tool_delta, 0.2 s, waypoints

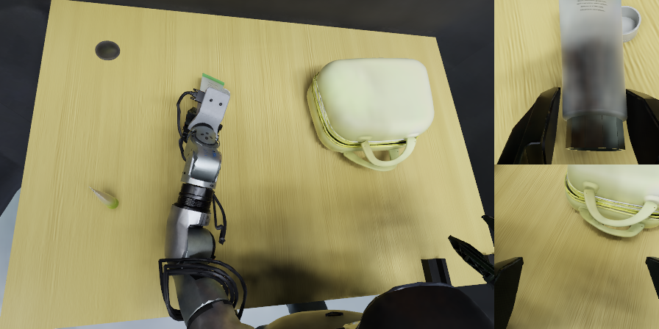R 482 434 34, -34 57 74, 92 3 40, 82. L 21 633 309, 4 67 74, 95 20 -24, 41. Camera 715, 18 94 29, 98 -19 0

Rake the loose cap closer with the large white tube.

L499466498507499495459
